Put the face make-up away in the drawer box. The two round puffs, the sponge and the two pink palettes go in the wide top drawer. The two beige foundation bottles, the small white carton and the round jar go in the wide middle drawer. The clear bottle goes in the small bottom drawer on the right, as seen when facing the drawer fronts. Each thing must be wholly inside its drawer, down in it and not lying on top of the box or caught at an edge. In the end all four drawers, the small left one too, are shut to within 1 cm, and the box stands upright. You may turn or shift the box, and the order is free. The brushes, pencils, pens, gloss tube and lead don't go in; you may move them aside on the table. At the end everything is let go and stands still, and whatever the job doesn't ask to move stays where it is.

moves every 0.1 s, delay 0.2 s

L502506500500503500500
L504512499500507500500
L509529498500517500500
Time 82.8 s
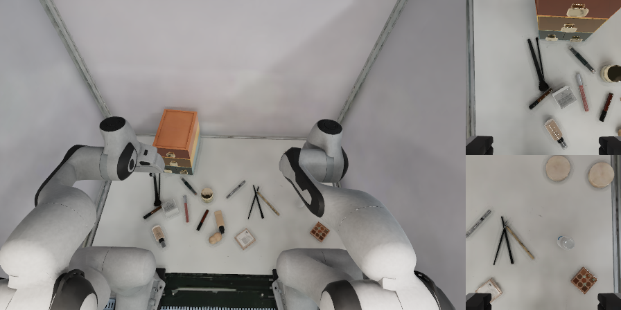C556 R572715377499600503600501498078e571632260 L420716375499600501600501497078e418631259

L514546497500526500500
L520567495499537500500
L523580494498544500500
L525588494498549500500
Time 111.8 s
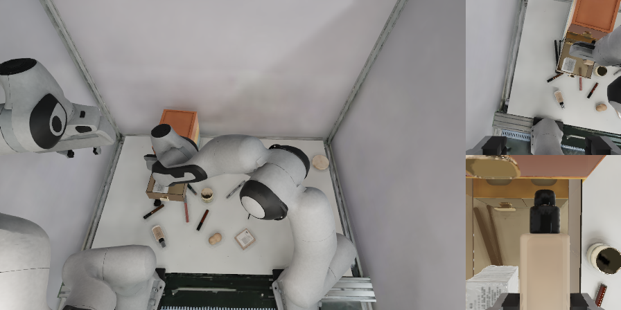C556 R443749394501600499600499492032e531646333 L402653355500600500598500518058e422639246

R496504504
R499502503
R501500502
R501498501
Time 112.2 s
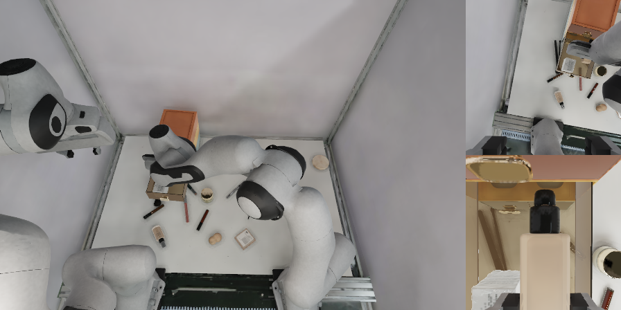C556 R441750396500600500600500492032e530648333 L402653355500600500598500518058e422639245

R501498499
R501498499
R501499498
R501499498
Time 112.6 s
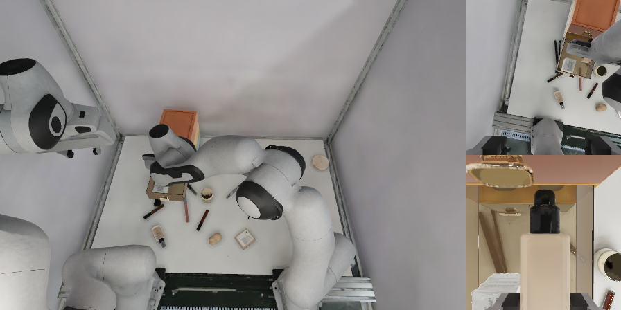C556 R441750396500600500600500492032e529648334 L402653355500600500598500518058e422639245

R501499498
R501499498
R501499498
R502499498
R502499498
R502499498
R503504498
R504509497
R504518497
R503526498
R502532499
R501536501
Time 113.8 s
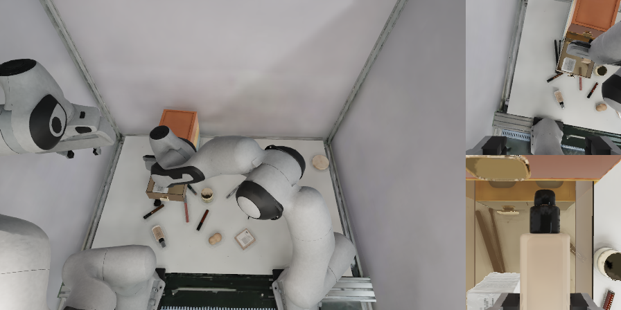C556 R442753395501600500600499493032e529649334 L402653355500600500598500518058e422639245

R500537502
R500536504
R501530512
R501524520
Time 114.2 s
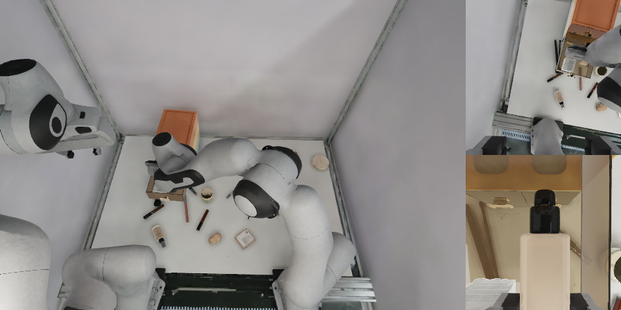C556 R442762394501600500600499493032e527651336 L402653355500600500598500518058e422639245

R501515529
R499509536
R498506536
R498505533
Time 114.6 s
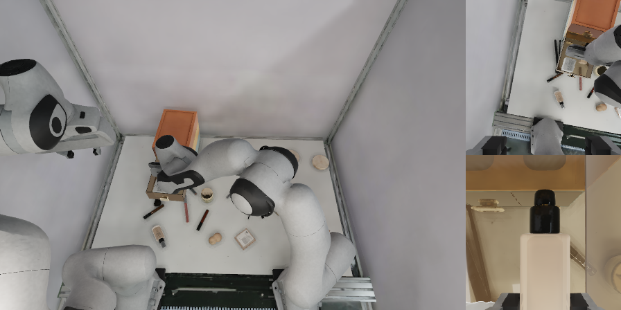C556 R444767399501600501600499491032e526655339 L402653355500600500598500518058e422639245

R499506524
R499506515498498500500
R498506509498497500500
R498505507498497499500
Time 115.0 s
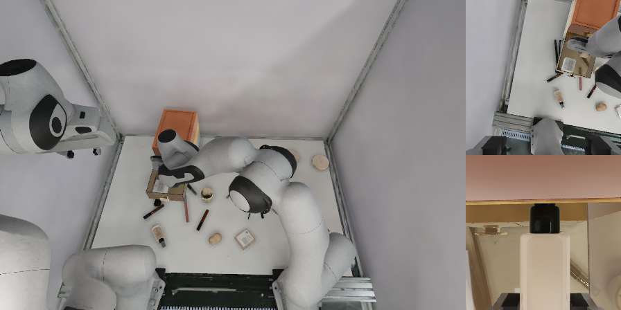C556 R444767406500600502600501490032e526657341 L402653355500600500598500518058e422639245

R499505506498498499500
R499505506498498499500
R499505505
R499504504
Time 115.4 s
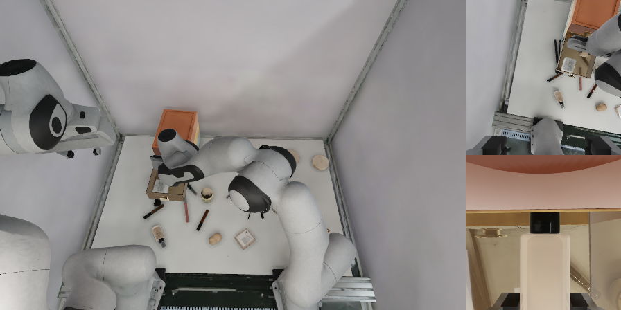C556 R444767406500600501600500491032e525658342 L402653355500600500598500518058e422639245

R499502503
hold
hold
R500498498
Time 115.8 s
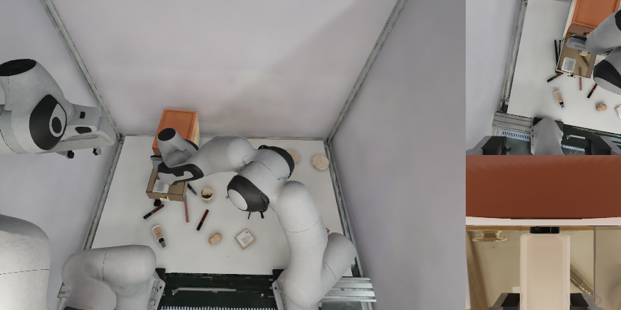C556 R443768408501600500600499493032e525660342 L402653355500600500598500518058e422639245

R500498498
R500499497
R501499497
R501499498
